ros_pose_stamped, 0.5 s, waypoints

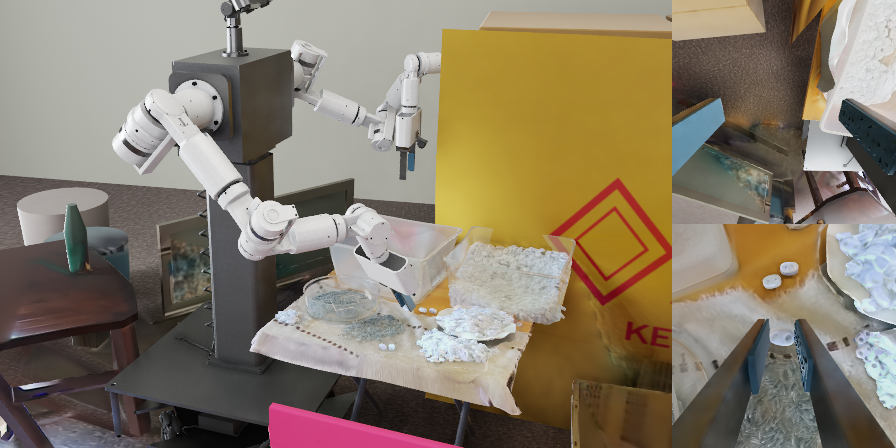R 475 -53 48, 26 46 -85, 86 -51 -1, 19. L 339 429 246, -1 0 -100, 3 -100 0, 94. Camera 906 -1739 890, -32 88 -34, 94 34 0
right_pose: {position: {x: 0.4750, y: -0.0533, z: 0.0480}, orientation: {x: -0.836, y: -0.475, z: -0.237, w: 0.139}}
right_gripper: {position: 0.0195}
left_pose: {position: {x: 0.3386, y: 0.4293, z: 0.2463}, orientation: {x: 1.000, y: 0.014, z: -0.004, w: 0.002}}
left_gripper: {position: 0.0940}

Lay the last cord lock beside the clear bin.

right_pose: {position: {x: 0.5108, y: -0.0096, z: 0.0209}, orientation: {x: -0.798, y: -0.524, z: -0.255, w: 0.153}}
right_gripper: {position: 0.0000}
left_pose: {position: {x: 0.3384, y: 0.4296, z: 0.2462}, orientation: {x: 1.000, y: 0.014, z: -0.004, w: 0.001}}
